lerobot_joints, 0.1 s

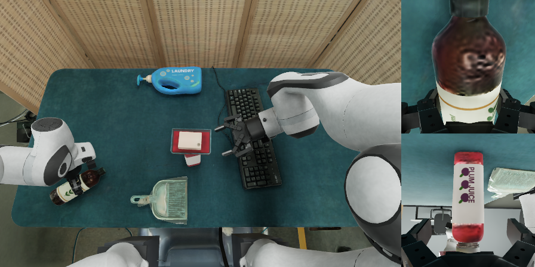R joints -27 15 20 -139 58 108 -17, 394 -101 142, -20 88 -42, -97 -22 0, 85. L joints 22 7 5 -156 31 144 13, 272 434 38, -35 18 -92, -83 -51 22, 56. Camera 142 -23 861, 37 -1 -93, -2 -100 0
{"right_j1.pos": -27.4, "right_j2.pos": 15.1, "right_j3.pos": 20.1, "right_j4.pos": -139.4, "right_j5.pos": 57.7, "right_j6.pos": 107.6, "right_j7.pos": -17.2, "right_grip.pos": 100, "left_j1.pos": 22.1, "left_j2.pos": 6.5, "left_j3.pos": 4.5, "left_j4.pos": -156.1, "left_j5.pos": 31.4, "left_j6.pos": 144.2, "left_j7.pos": 13.2, "left_grip.pos": 65}

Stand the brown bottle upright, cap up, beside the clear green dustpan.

{"right_j1.pos": -27.4, "right_j2.pos": 15.1, "right_j3.pos": 20.1, "right_j4.pos": -139.4, "right_j5.pos": 57.7, "right_j6.pos": 107.6, "right_j7.pos": -17.2, "right_grip.pos": 100, "left_j1.pos": 25.1, "left_j2.pos": -3.3, "left_j3.pos": 4.8, "left_j4.pos": -158.3, "left_j5.pos": 15.8, "left_j6.pos": 140.5, "left_j7.pos": 35.4, "left_grip.pos": 19}
